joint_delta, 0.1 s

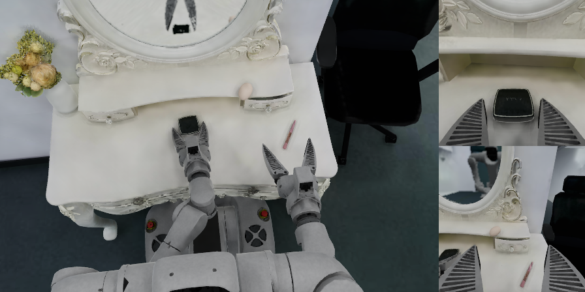R joints -144 3 9 -167 4 -23 6, 360 -258 231, 94 0 -34, 1 -100 3, 119. L joints 84 0 36 -104 -10 21 46, 536 26 22, 90 10 -43, 11 -99 0, 96. Camera -18 -42 1237, 37 -2 -93, -10 -100 -1

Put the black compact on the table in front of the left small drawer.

R500500500500500500500499 L493496498515499493497494
